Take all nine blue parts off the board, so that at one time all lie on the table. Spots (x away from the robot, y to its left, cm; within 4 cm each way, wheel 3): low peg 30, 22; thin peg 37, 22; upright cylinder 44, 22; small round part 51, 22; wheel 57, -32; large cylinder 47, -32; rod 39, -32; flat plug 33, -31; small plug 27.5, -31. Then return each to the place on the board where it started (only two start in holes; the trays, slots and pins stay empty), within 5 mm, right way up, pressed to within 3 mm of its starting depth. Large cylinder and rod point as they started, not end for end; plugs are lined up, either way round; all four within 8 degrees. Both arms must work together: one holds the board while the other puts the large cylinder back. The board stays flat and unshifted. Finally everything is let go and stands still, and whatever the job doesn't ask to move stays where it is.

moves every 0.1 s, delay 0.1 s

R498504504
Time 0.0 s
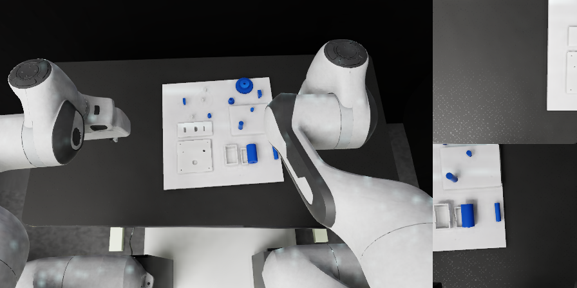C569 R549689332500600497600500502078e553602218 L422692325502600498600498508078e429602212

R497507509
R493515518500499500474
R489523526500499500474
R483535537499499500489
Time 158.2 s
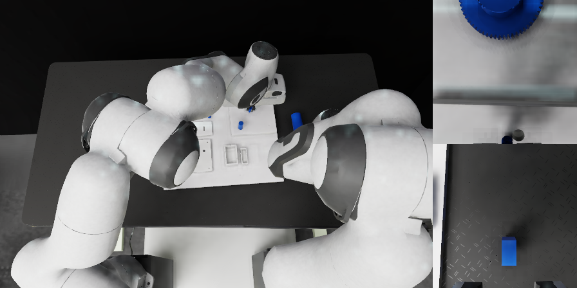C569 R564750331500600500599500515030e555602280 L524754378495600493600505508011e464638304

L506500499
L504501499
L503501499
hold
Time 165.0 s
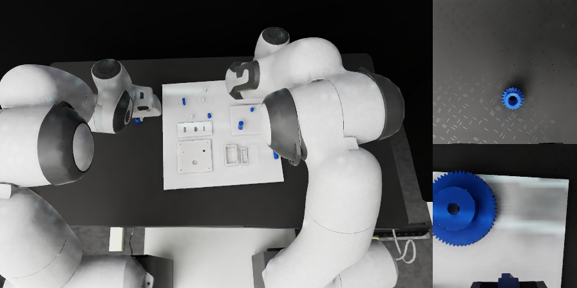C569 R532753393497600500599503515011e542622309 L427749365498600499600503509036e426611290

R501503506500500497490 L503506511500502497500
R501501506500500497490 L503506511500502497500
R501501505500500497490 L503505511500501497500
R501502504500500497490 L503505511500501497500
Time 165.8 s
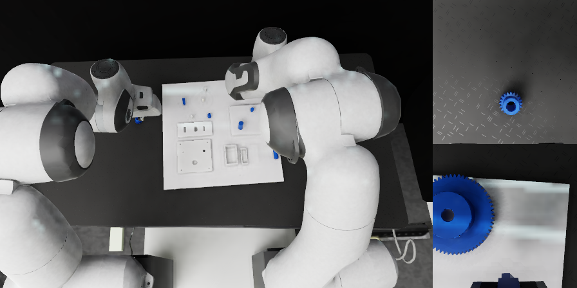C569 R532755394499600500599501515011e541624310 L428750367500600499600500508036e425612292

L501500502
hold
L499498498
L499498498
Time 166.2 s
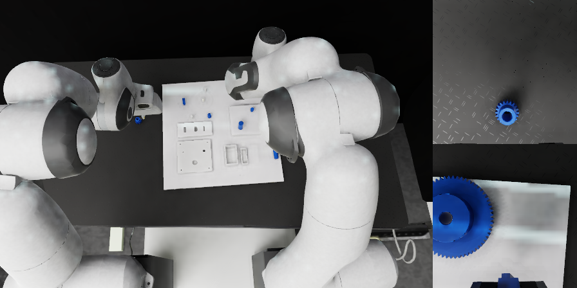C569 R532755395500600500599500515011e541624311 L428751368500600500600500508036e425613293

L499498498
L499498498
L499498498
L499498498
L499498498
L499498498
L500498498
L500498498
L500498498
L500497498
L500497498
R500504499 L500504503
R500509499 L500511507
R500509499 L500512508
R500511499 L500518510
R500513499 L500522511
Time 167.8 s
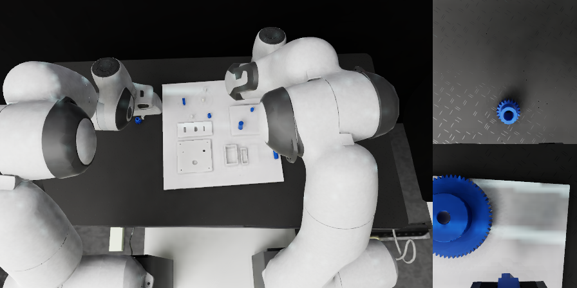C569 R532756394500600499599500515011e541625311 L428751368500600499600500508036e425613294

R500513500 L500525512
R500512501 L500524513
R499510502 L500524512
R499509503 L500523512
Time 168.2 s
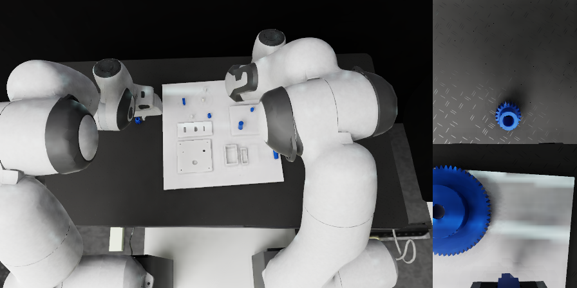C569 R532757393500600498599500515011e541625311 L428754368500600498600500508036e425615296

R499509504 L500522511
R499509504 L500522510
R499509504 L499522510
R499509505 L499519509
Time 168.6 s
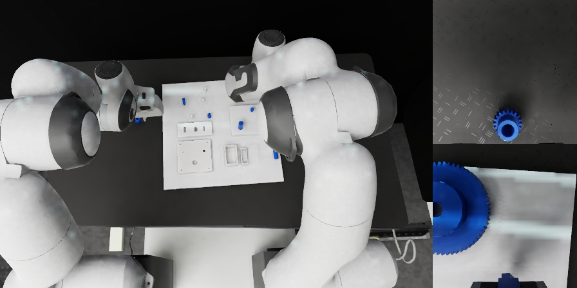C569 R532758393500600498599500515011e541626312 L428757369501600498600499508036e425617298

R499508505 L499517509
R499508505 L499514509
R499507505 L499512510
R499505504 L499512510
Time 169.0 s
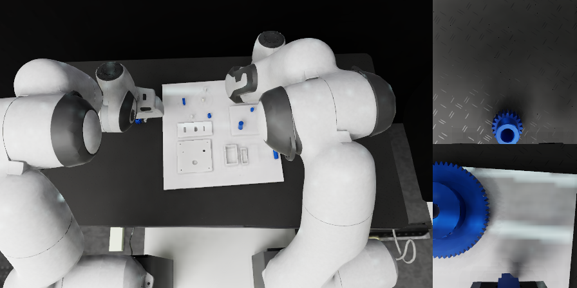C569 R532759394500600499599500515011e541626312 L428758369501600497600499508036e425618299

R499503503 L499512509
R499500502 L499512508
R499498500 L499510505
R499498499 L499506503
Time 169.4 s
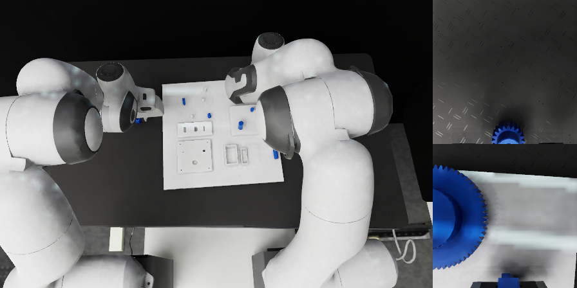C569 R532760395500600500599500515011e541628313 L428761371501600499600499508036e425620301

R499498499 L500501502
R499498498 L501497500
R500498498 L501495499
R500498499 L500496498
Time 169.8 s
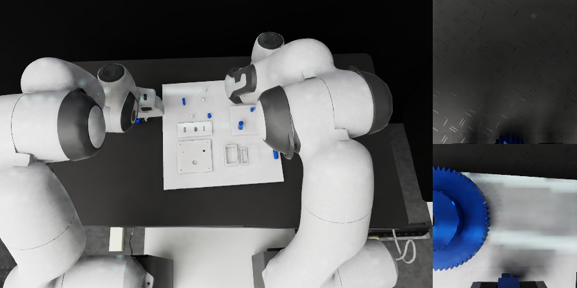C569 R532760395500600500599500515011e540628313 L428762372501600499600499508036e425621303

R500498499 L499496498
R500498499 L499496498
R500498499 L499496498
R501498499 L499496498
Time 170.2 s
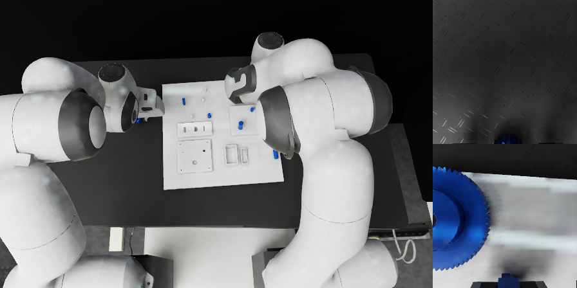C569 R532760395500600500599500515011e541628313 L428762372500600499600500507036e425621302

R501498499 L500496498
R500498499 L500496498
R500498499 L500497497
R499498498 L500498497
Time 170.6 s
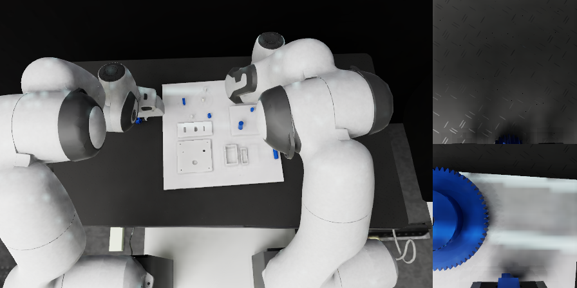C569 R532760395500600500599500515011e541627313 L428762372500600500600500507036e425621302

R500498498 L500499496
R500499498 L500500496
R500499498 L500500496
R500500498 L500499498
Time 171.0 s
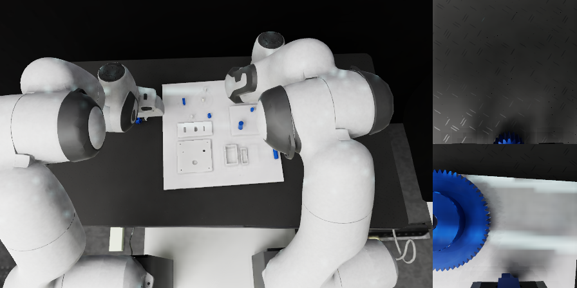C569 R532760395500600500599500515011e541627313 L428762372500600500600500507036e425621302

R500500498
R500500497
R500500497
R500500498500500500519 L500500500500500500463
